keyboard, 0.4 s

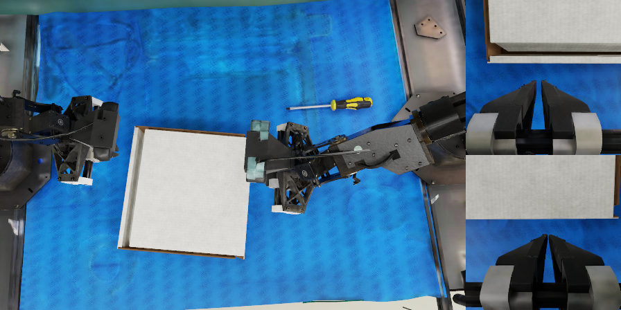R 64 677 104, -45 89 2, 8 2 100, 0. L -233 683 151, 38 92 -3, -8 -1 -100, 0. Camera 771, 0 98 21, 100 0 0

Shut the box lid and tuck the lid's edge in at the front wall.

R> a1 f7 w1 L> d2 f7
